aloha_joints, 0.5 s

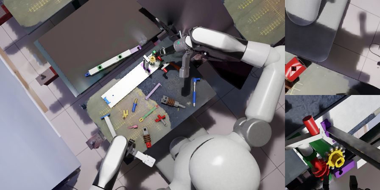R joints 107 59 -113 -90 -3 -33 42, 503 -190 124, 29 48 -83, 33 76 56, 29. L joints -110 60 130 -124 -1 -7 -74, 232 232 17, -21 4 -98, -37 92 12, 16. Camera 329 67 1302, 6 -5 -100, -63 -77 0
[-1.925, 1.045, 2.262, -2.171, -0.022, -0.130, -1.285, 0.23, 1.866, 1.033, -1.971, -1.570, -0.048, -0.582, 0.726, 0.42]

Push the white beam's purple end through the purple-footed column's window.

[-1.957, 0.834, 2.311, -2.099, 0.001, -0.408, -1.278, 0.00, 1.866, 1.033, -1.971, -1.570, -0.048, -0.582, 0.726, 0.41]
